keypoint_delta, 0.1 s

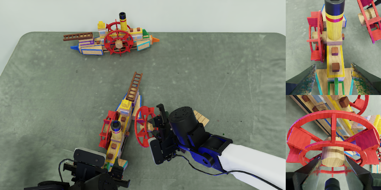R 29 605 300, -54 64 54, -26 -74 62, 31. L -102 586 192, 18 63 76, 96 5 -26, 52. Camera 715, 0 82 57, 100 0 0

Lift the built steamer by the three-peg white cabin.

R507508511463438536489482496 L504531501491497508499495502
